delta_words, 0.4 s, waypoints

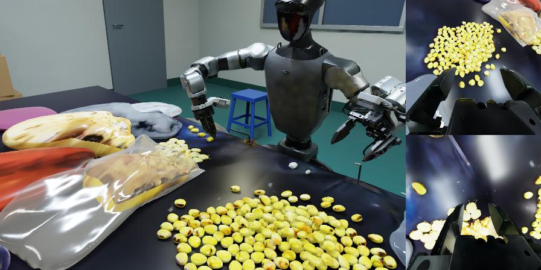R 26 357 868, 32 94 -9, 22 -17 -96, 44. L 326 274 584, -76 59 -27, -37 -5 93, 82. Camera 438, 0 38 92, 100 0 0

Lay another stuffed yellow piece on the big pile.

R left 6 down 11 away 69 tipaway 3 ccw 15 tipleft 6 open 1 L right 0
